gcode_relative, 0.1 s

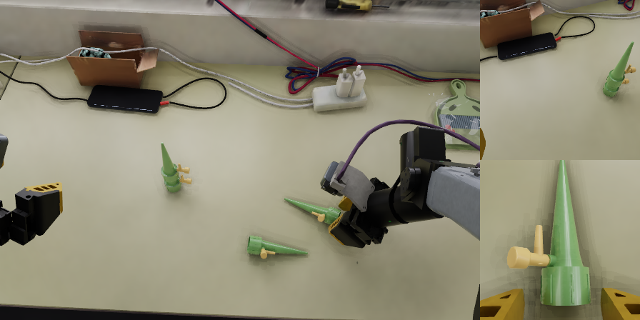R 321 -143 27, 19 53 -83, 92 -40 -4, 42. L 259 317 215, 82 -31 -47, -34 -94 1, 93. Camera 1 7 699, 53 4 -84, 8 -100 0

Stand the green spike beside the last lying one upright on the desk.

T1 G91 G1 X3.4 Y2.1 Z12.1 A-3.8 B1.1 C0.2 S42.5
